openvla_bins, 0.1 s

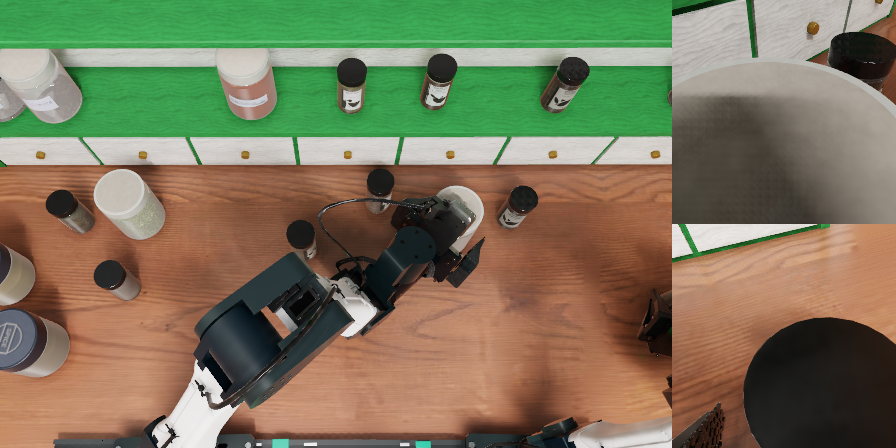R 528 119 872, 16 -67 72, 98 19 -4, 71. L 191 -4 898, 68 -50 54, 70 67 -26, 101. Camera 906, 0 -36 -93

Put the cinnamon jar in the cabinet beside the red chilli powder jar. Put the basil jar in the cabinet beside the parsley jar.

128 128 128 128 127 128 180 128 128 128 128 128 128 250
